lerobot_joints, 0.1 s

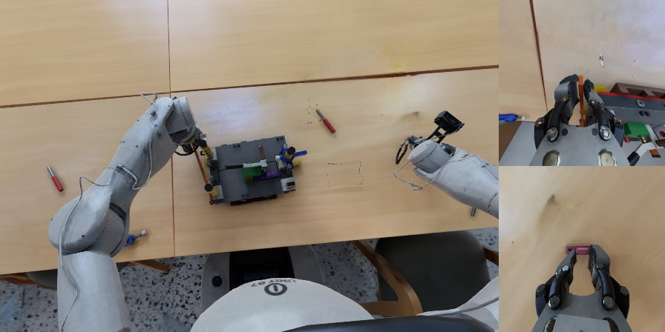R joints 14 -30 -59 -77 68 30 -15, 447 -590 33, 42 -46 -78, -74 -67 0, 23. L joints 17 -68 -9 -53 0 43 -67, 513 204 48, 2 1 -100, 27 -96 0, 8. Camera 238 32 909, 20 -2 -98, -9 -100 0
{"right_j1.pos": 13.6, "right_j2.pos": -29.7, "right_j3.pos": -59.0, "right_j4.pos": -77.4, "right_j5.pos": 67.7, "right_j6.pos": 30.1, "right_j7.pos": -14.8, "right_grip.pos": 19, "left_j1.pos": 16.8, "left_j2.pos": -67.7, "left_j3.pos": -8.7, "left_j4.pos": -53.1, "left_j5.pos": 0.4, "left_j6.pos": 43.2, "left_j7.pos": -66.5, "left_grip.pos": 7}

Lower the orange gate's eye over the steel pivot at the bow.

{"right_j1.pos": 13.6, "right_j2.pos": -29.7, "right_j3.pos": -59.0, "right_j4.pos": -77.4, "right_j5.pos": 67.7, "right_j6.pos": 30.1, "right_j7.pos": -14.8, "right_grip.pos": 0, "left_j1.pos": 16.7, "left_j2.pos": -68.2, "left_j3.pos": -8.4, "left_j4.pos": -53.5, "left_j5.pos": 0.8, "left_j6.pos": 42.6, "left_j7.pos": -66.3, "left_grip.pos": 0}
